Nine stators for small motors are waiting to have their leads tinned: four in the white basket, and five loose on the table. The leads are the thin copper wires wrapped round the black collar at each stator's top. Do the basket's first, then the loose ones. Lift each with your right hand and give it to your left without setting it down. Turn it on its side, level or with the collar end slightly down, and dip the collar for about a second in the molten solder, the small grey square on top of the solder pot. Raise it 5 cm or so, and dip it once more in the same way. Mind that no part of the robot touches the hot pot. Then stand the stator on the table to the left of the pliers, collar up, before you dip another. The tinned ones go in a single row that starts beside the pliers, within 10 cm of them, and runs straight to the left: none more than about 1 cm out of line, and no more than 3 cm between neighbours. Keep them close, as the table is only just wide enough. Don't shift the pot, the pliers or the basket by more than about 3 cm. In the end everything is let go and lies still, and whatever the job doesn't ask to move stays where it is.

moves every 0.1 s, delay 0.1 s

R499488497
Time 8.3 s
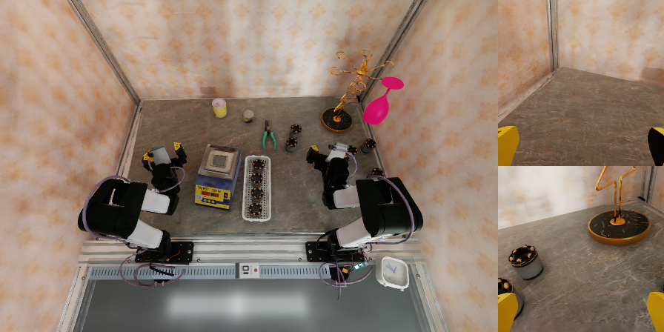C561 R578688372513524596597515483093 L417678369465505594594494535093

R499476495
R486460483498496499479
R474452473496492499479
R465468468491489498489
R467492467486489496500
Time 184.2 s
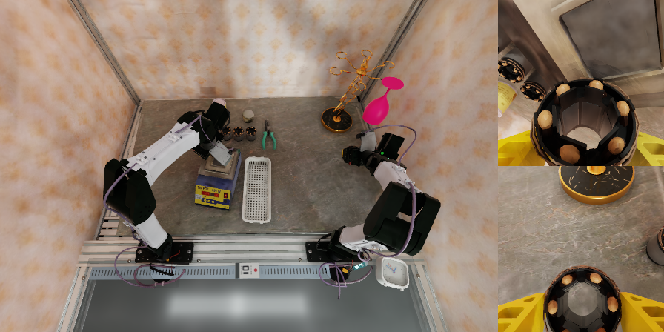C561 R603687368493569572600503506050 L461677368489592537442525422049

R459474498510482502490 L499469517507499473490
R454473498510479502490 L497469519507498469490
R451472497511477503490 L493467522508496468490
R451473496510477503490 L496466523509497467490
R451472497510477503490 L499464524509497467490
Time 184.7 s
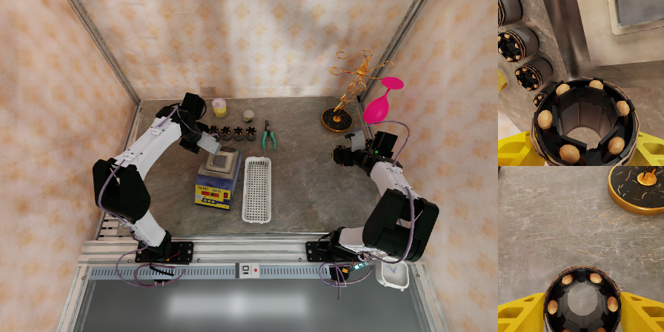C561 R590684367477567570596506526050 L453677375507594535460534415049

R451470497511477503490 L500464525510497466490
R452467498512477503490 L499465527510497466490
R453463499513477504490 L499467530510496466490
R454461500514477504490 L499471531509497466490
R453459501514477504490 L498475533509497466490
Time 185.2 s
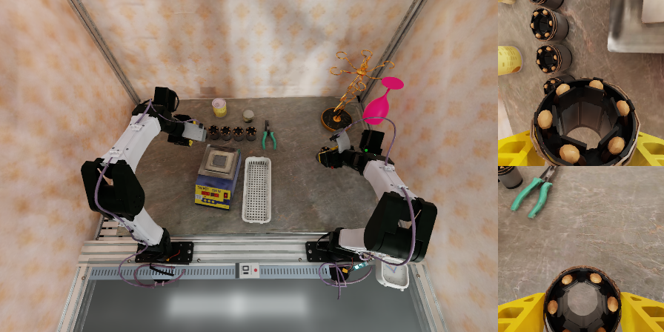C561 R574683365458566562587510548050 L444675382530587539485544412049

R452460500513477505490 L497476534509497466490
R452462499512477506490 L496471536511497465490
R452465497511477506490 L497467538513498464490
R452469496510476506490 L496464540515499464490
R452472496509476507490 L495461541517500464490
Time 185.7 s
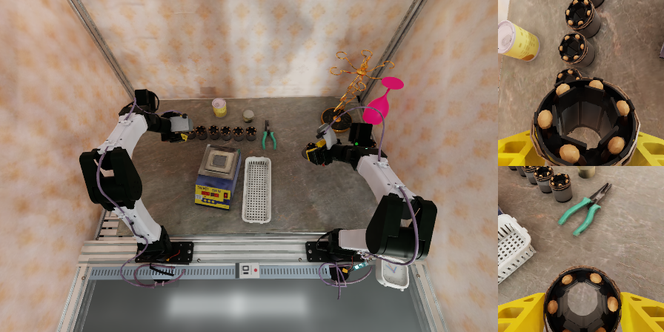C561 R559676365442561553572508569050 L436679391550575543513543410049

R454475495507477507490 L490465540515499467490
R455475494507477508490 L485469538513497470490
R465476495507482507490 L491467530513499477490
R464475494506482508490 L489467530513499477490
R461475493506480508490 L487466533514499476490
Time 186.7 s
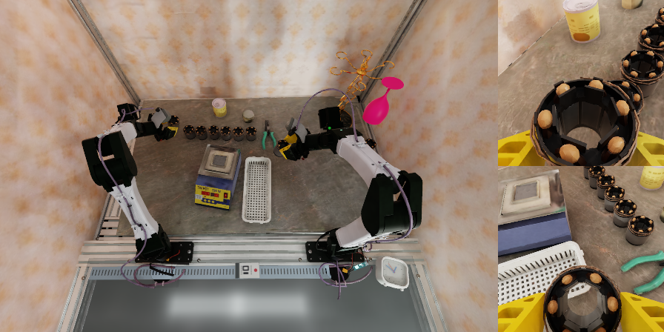C561 R530670364421556523534509594050 L417693411566546559558518421049

R461476491504480509490 L501485511508504484490
R467477491504483509490 L505488502505506489490
R469477492504484508490 L507492498504507491490
R471477491504485508490 L508496497504507491490
R473477492503485508490 L508497496504507492490
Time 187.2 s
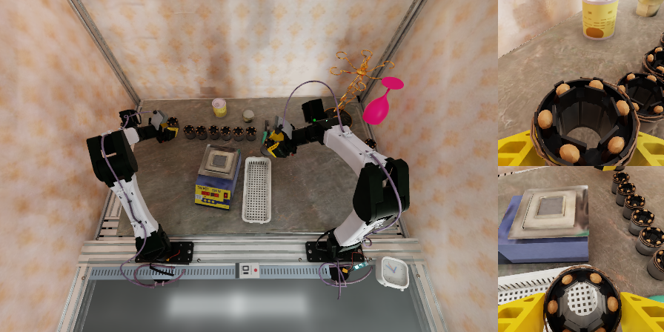C561 R518668364417555510516507598050 L416701413568540561565506424049

R477479491503487509490 L508494496505507492490
R482481491502489509490 L507489498507507493490
R485482490502491508490 L506486499508507493490
R486481492502492508490 L506485500508507494490
R486480493502492508490 L506484500509507494490
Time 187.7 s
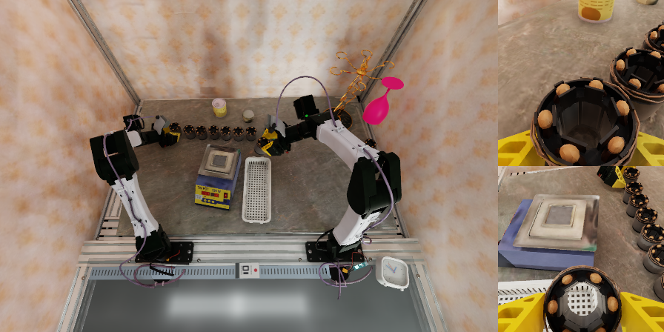C561 R513667364416554504507505600050 L416708411569542559565499424049

R487480493502493508490 L506484500509507493490
R487481493502493508490 L506485500508507493490
R488481492502493508490 L506484500509507494490
R489481492501493508490 L506483501509507494490
R491482492501494508490 L506483501508507494490
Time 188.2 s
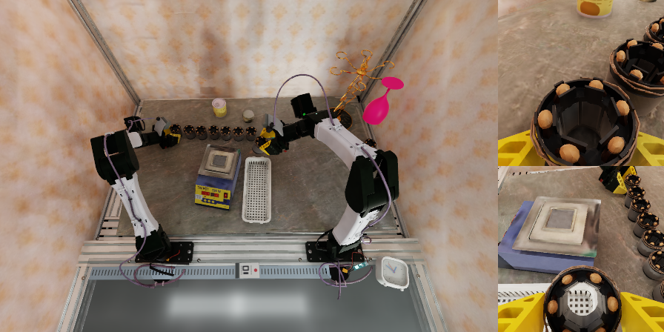C561 R511666365416554502505503600050 L417709411570542558565497424049

R491482491501494508490 L506483501508507494490
R491482491501495508490 L506483501508507494490
R492482491500495508490 L506483501508507494490
R493483492500495507490 L506483501508506495490
R495485494501496506490 L505483501507506496490
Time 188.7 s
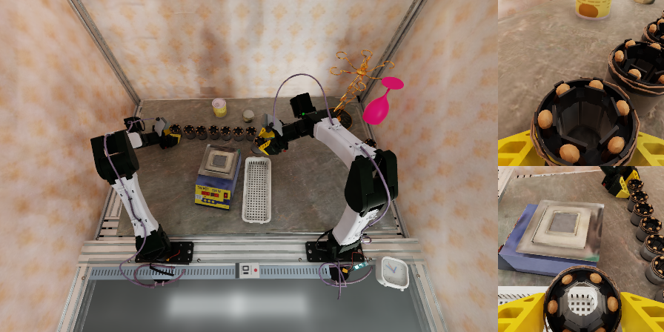C561 R510665364415552500502503600050 L417710411571540558564497423049

R496488496501498505490 L504483502507505497490
R498494497501499503490 L503485502506504498490
R499496498 L501487503505503499490
R500497499 L500491503504501500490
R501498500 L499494502
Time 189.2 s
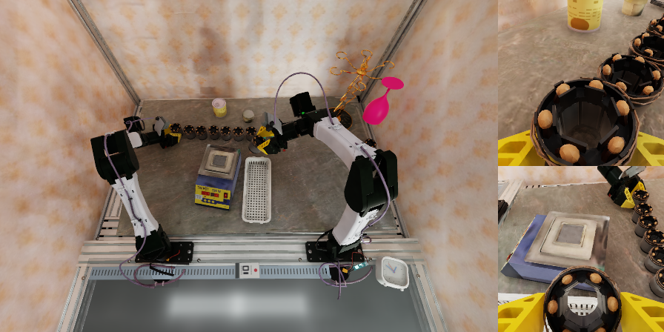C561 R509662363412548498499504600050 L418707411575535556560497420049

R501498500 L499497501
R501498499 L499498500
hold
hold
hold
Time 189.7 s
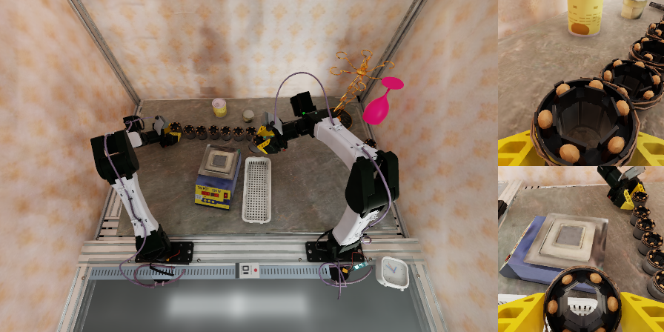C561 R509661363412547499499502600050 L418706411575534556560499420049

R501502500
R501502501
R500502501
hold
L500503499499500500490
L500508498498500499490
L500512497497500499490
L501517496496500499490
L501516496496500499490
L501516496496500499490
L501516497496500499517
L501516497496500499517
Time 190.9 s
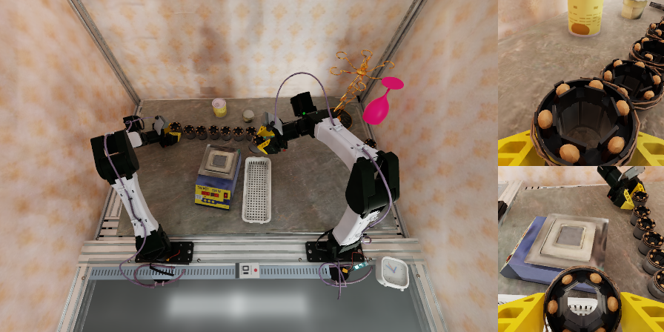C561 R509661363412547499500502600050 L418706411575534556560499420049

L501516496496500499516
L500517496495499499500
L500517497495499499500
L500515497495499499500
L494506493497498500500
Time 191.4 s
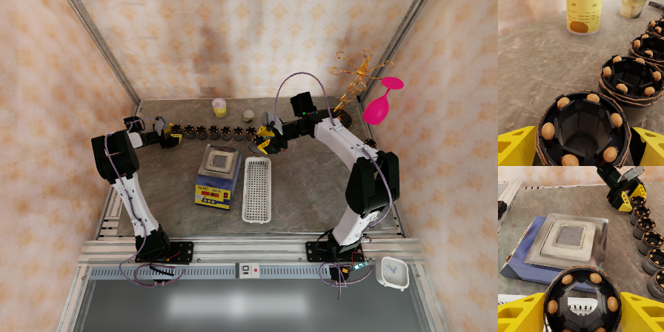C561 R509661363412547499500502600050 L419708411576534556560498420065

L488495490499496501500
L480486481498493501500
L475475475497492501500
L477468478497492502500
L494461479497495504512
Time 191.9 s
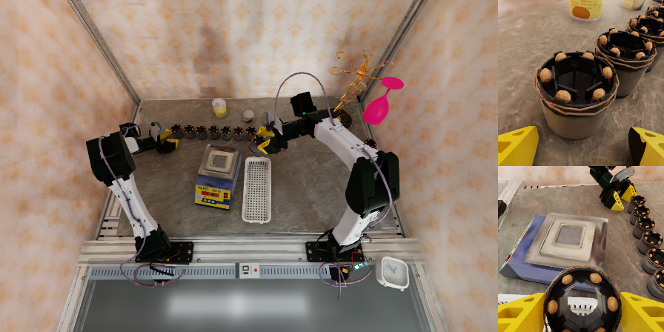C561 R509661363412548499500502600050 L413709405573535558564493423065

L513459476497500505512
L525460472496503506506
L534462474497506507500
L540466476497507508500
L543469477498508508500
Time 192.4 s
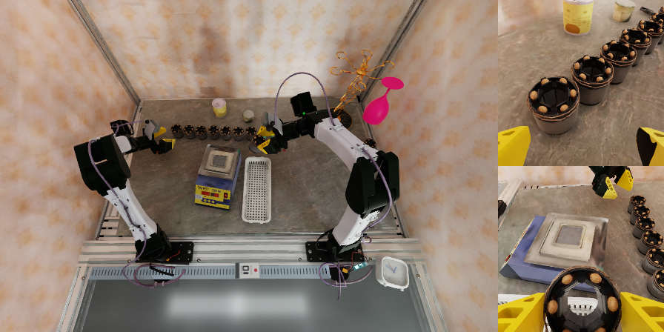C561 R509661363412548499500502600050 L415697398572538558564496423077

L531478482498506506500
L529478482498506506500
L531477480498506507500
L537472477499507508500
L532473480500506507500
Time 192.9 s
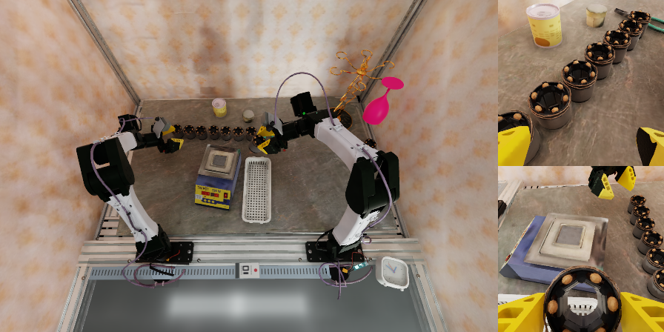C561 R509661363412548499500502600050 L428690393575542551557498418077

L532474480500506507500
L532477479499506507500
L537476476499507507500
L531479479499506506500
L531479477499506507500
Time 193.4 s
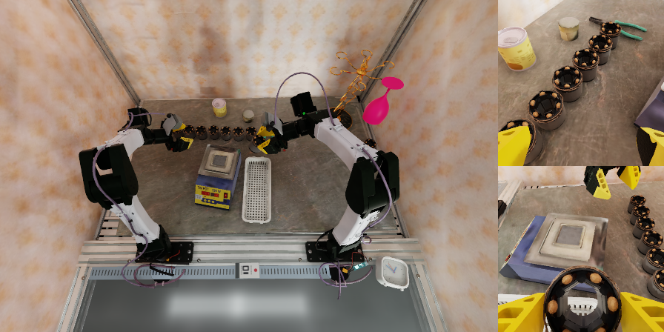C561 R509661363412548499500502600050 L441681388577546544548503412077

L531481475498505507500
L536479473498506508500
L529481476499505507500
L529482477499505507500
L530482477498505507500
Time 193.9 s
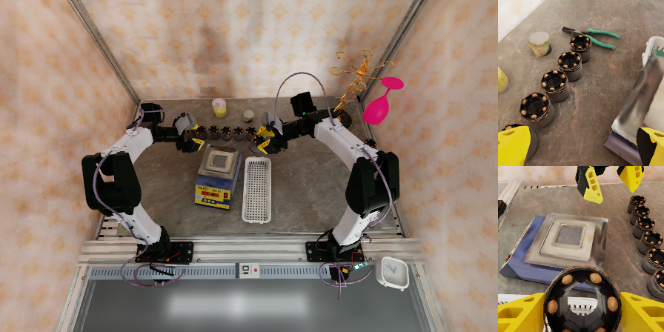C561 R509661363412548499500502600050 L454676382579550536538506408077

L535479475499506507500
L530478479500505506500
L528476480500504506500
L529475480500504507500
L534474478499505508500
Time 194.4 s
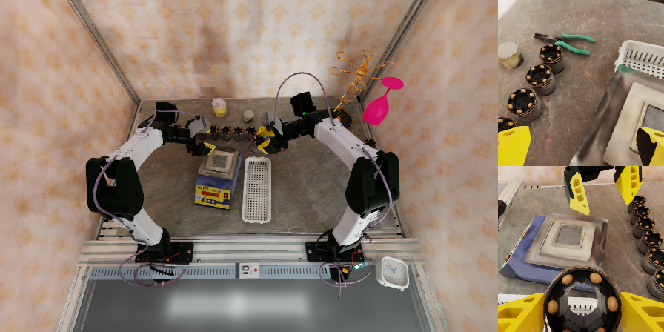C561 R509661363412548499500502600050 L466674375579555527528505404077

L526475481500503507500
L525477480499502508500
L526481477498502510500
L528481477498502511500
L535479478499505508500
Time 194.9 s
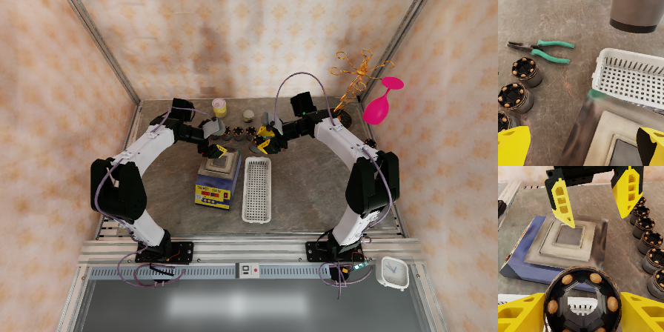C561 R509661363412548499500502600050 L479672369577562518519505402077

L535480483499505505500
L535481487499504503500
L538491491497505502500
L540502493494505502500
L531506495494503503500
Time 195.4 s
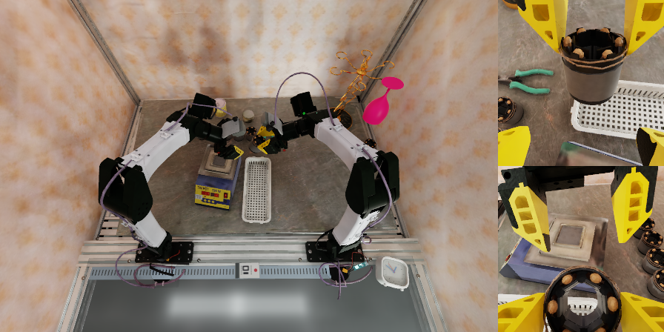C561 R509661363412548499500502600050 L496666364577563509507506400077

L528506495494503503500
L528503496496503502500
L521498498498502502500
L512497497
L504494497
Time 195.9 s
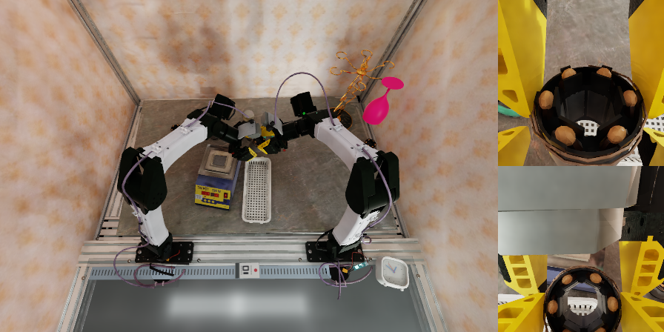C561 R509661363412548499500502600050 L507671363577564500500500400077

L501493498
L501494497
L501494497
L500495497499499502460
L500497498500499501460
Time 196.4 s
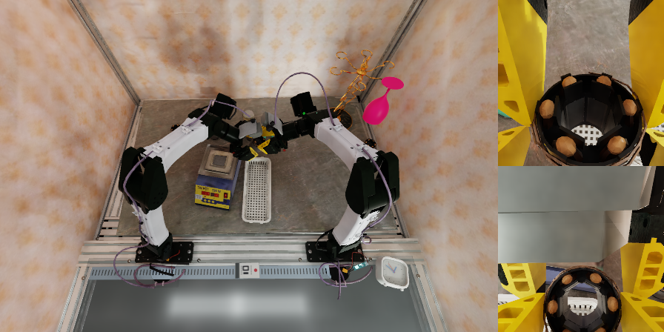C561 R509661363412548499500502600050 L508670363576564500500500400067

L500498498500499501460
L500499499500499501460
L499499499500499501460
L499499499500499501460
hold
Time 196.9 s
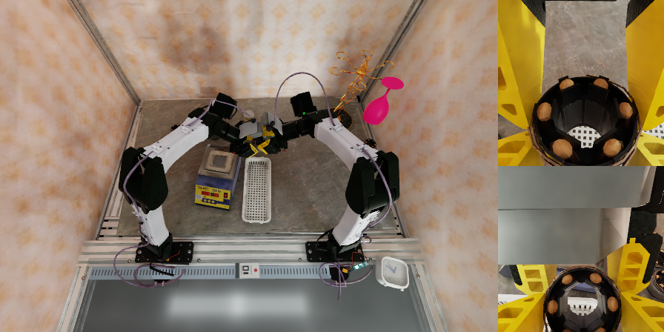C561 R509661363412547499500502600050 L508670363576565500501499400050

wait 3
R501500500500500500515
R501500500500500500515
R500500500500500500513
L502493501502502496490
L503491502503503494490
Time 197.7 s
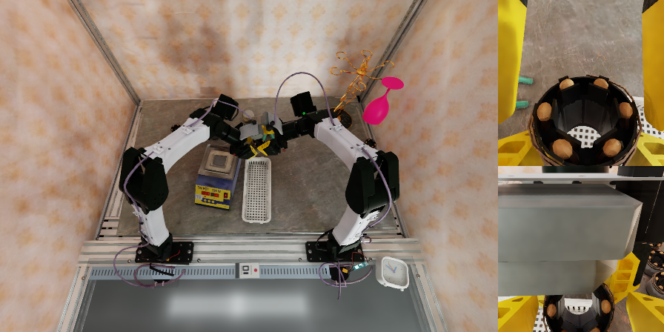C561 R509661363412547499499501600063 L507672362572569501504497400050

R501501499 L503491502503503494490
R512500500500502499500 L501494498501503497490
R523498500502505499500 L498499495500502499490
R536496502505508499500 L490503492499503505490
R547494502508511499500 L481507489498504511490
R548491503511511499500 L476510486498504514490
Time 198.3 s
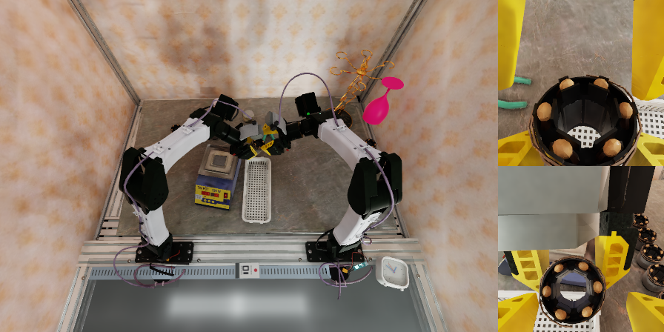C561 R514661364412547503504501600063 L507672361572570499503496400050

R547492504511512499515 L473505492502505516490
R546496505511513499515 L472499498506507516490
R547499506509515499507 L471494501509508516490
R548500508508518499500 L470494504511509517490
R548500510508520500500 L467497503511510519490
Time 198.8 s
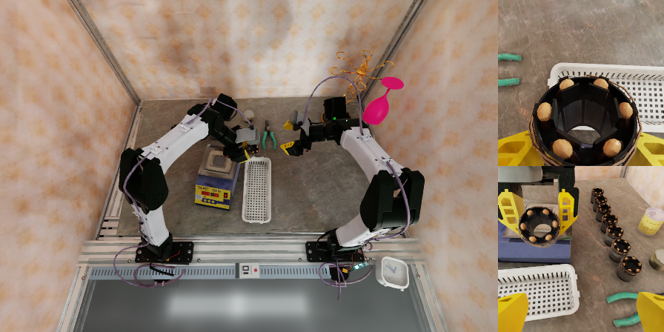C561 R532659366414545523522491597078 L499673359560580497496500400050

R540500509507518500500 L470498503510509518490
R541502510505520500500 L470498504510509519490
R543503511504522500500 L469498505511510520490
R539503509503520500500 L472498504509508518490
R541502510503521500500 L472499504509509519490
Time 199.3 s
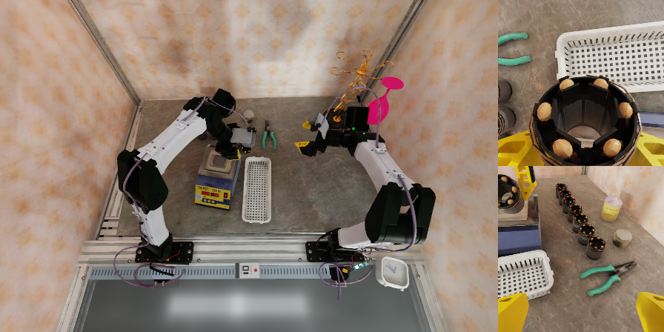C561 R548660369420541544543487589078 L492671360545589504485512402050

R543502511504522501500 L471500503509509520490
R539503509503520500500 L474499503508508518490
R542504509504522500500 L474499503509508519490
R544504510504523500500 L474497503510509520490
R542504509504521500500 L476496503509508519490
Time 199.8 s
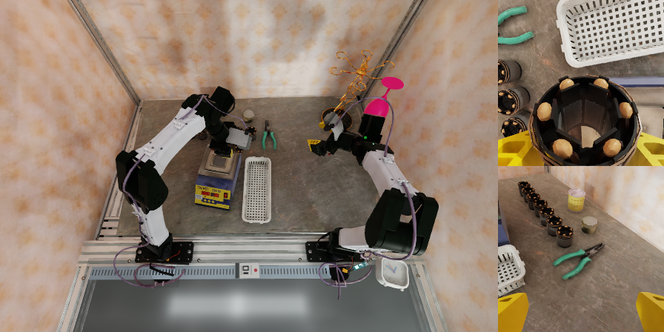C561 R561662372431538561562487578078 L485671363530595511474519405050

R545504510504522500500 L477493502510509520490
R547504511505523500500 L477492502511509520490
R545506509504522500500 L478493502510508519490
R547507509505523500500 L477491502511508520490
R549508510505523500500 L475490501511508521490
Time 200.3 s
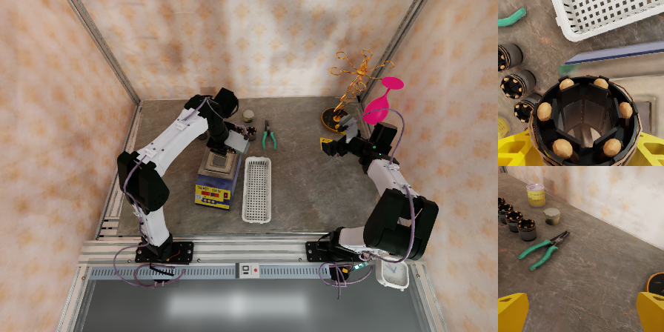C561 R576665375446535576578488561078 L481671364515597519462523410050

R548510509504523500500 L475490500511507520490
R550513510504523500500 L475490499511507521490
R551518510503524501500 L474492498510507521490
R551520509502523501500 L474494498509507522490
R552520508502524501500 L474496499509506522490
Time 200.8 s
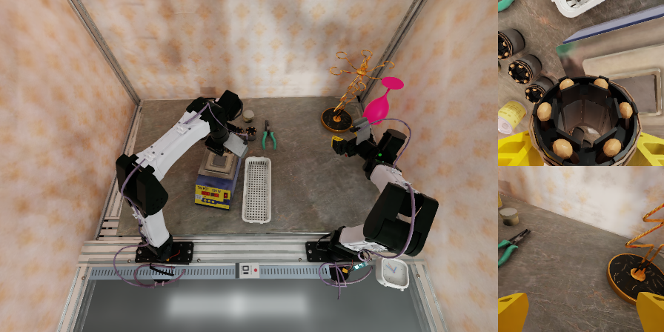C561 R591669378463531588590488542078 L478669365502596529451526417050

R554518508503524501500 L474496499510506523490
R554518506503525501500 L475495500511506522490
R553521505502524502500 L478493500511507521490
R552523504502524502500 L481493501511507520490
R551524503501524503500 L482493502511507519490
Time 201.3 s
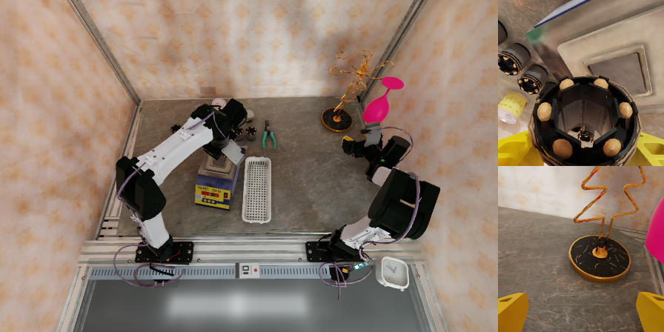C561 R607677381483529594598492520078 L474670363488593535440521423050

R550526501500523503500 L482494502510507519490
R546523500500521503500 L482493502510506518490
R542519500501519502500 L482492503510505517490
R537514500502517501500 L483492503510504516490
R533508501502515499500 L483491504509504514490
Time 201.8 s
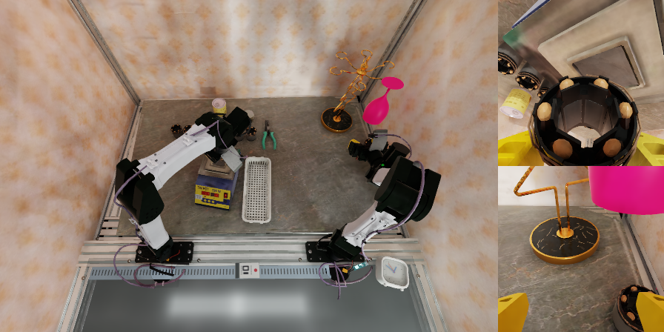C561 R619688383499532595600499502078 L472671361480589541431517429050

R529504501502513499500 L484491504508503513490
R527502501502512498500 L485491503507503512490
R526501501502511498500 L485492503507502512490
R524502500502510498500 L486492502506502511490
R524502500502510499500 L485492502506502511490
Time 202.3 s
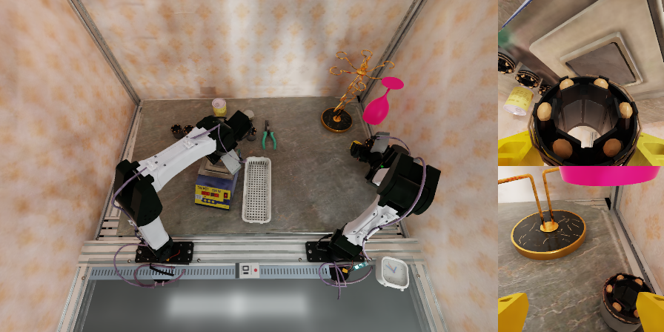C561 R623693383504533594600502495078 L472672361477587544428515432050

R523502500501510499500 L485492502506502511490
R522502500501509498500 L485492501506502511490
R520499499502509498500 L486492502506501511490
R519499498502508498500 L487491503506501510490
R518498498502508497500 L486491504506501510490
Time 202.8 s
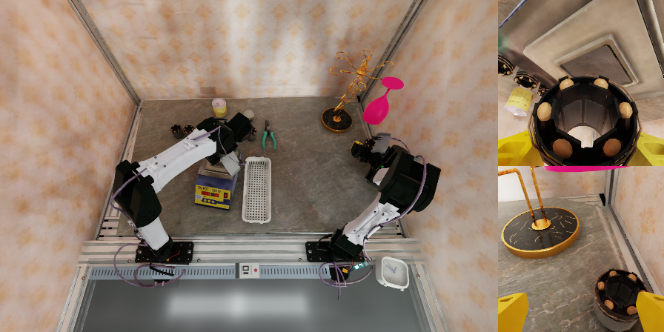C561 R626695384506534594600503492078 L471672360476587544426514434050

R517498498502507497500 L486491504506500509490
R516498498501507497500 L486491504506500509490
R516498498501507497500 L487491503506500508490
R514498499501506498500 L489493503505500507490
R509498500501504498500 L492495503504500506490
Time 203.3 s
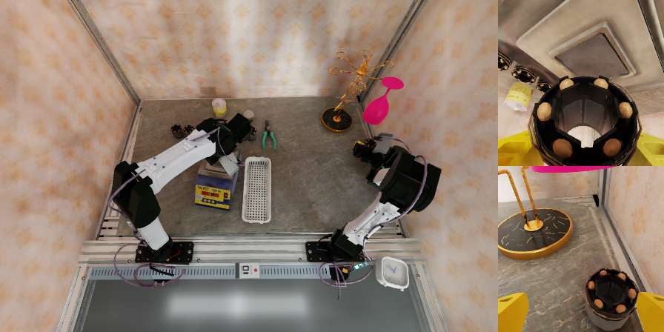C561 R628694383510533594599502489078 L469671360473584547425513435050

R505498500 L495497503502500504490
R502498500 L498499502
hold
hold
hold
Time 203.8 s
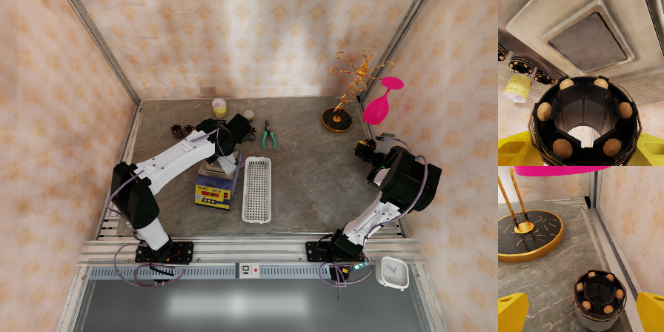C561 R630694383513533594599501486078 L468670361470582549425512435050

hold
L501513501497497501490
L501524503495495503490
L501532503494494504490
L501538503493494505490
R499500500 L500529502495495503490
R499501500 L500520502497496502490
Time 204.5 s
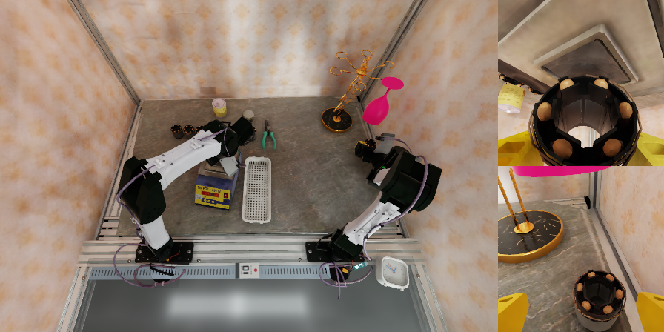C561 R630694383513533594599501486078 L468676362466582545426506433050

R503505505499500501500 L499514501498496501490
R507508510 L499513501498497501490
R511512515498500501500 L499512501498497501490
R511516515497500502500 L499512501498497501490
R509518511496500502500 L499510501498498501490
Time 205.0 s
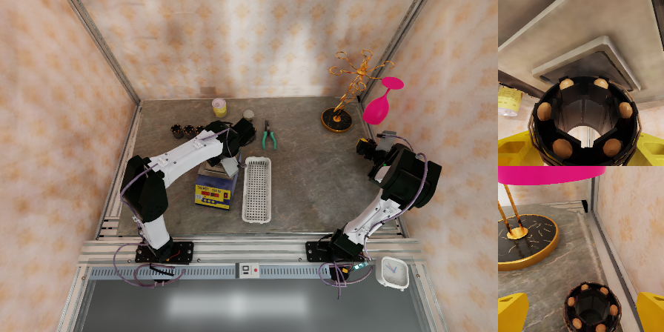C561 R633694387514531594599500486078 L469677362465583544427505432050

R505521507495500502500 L499508501
R502524502494500502500 L500507500
R500526500494499503500 L500507500
R498522499494499502500 L500492500501501498490
R498516498495499502500 L500476500504504496490
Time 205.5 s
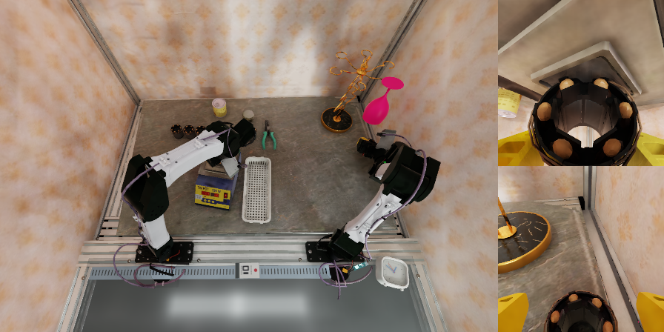C561 R636698391513533594599501486078 L469678362465583544427505432050

R498512498496499501500 L500475499505504496490
R498511498496499501500 L501460499508506494490
R498511497496500501500 L500448499510508492490
R498512497496500501500 L500449499510507492490
R498511497496500501500 L500456500509506493490
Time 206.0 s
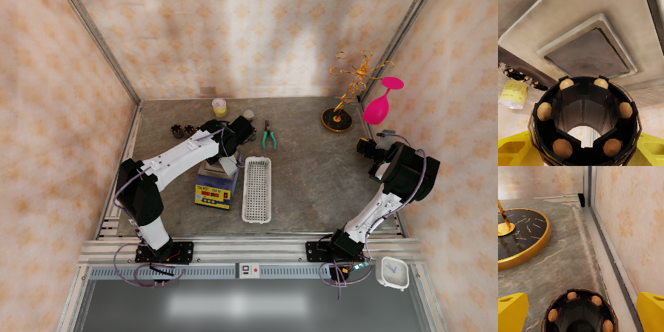C561 R636699391513534593599501486078 L468671362469582548425510435050

R497509498497499501500 L502465501507504494490
R498506498 L501489501502501498490
R498503499 L501508501499497500490
L501523501496495502490
L501537501493493504490
